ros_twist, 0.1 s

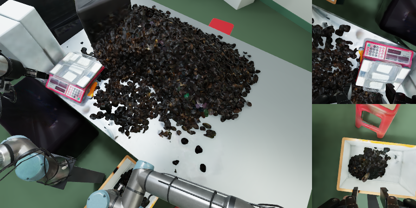R -39 163 65, 0 -1 -100, -95 30 0, 43. L 369 598 419, 45 -1 -89, -1 100 -1, 63. Camera 58 -15 1018, 44 10 -89, 23 -97 0

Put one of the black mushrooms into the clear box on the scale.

right_twist: {linear: {x: 0.050, y: -0.104, z: 0.022}, angular: {x: -0.01, y: 0.00, z: -0.22}}
right_gripper: {position: 0.042}
left_twist: {linear: {x: -0.053, y: -0.236, z: -0.120}, angular: {x: -0.04, y: 0.17, z: 0.17}}
left_gripper: {position: 0.055}
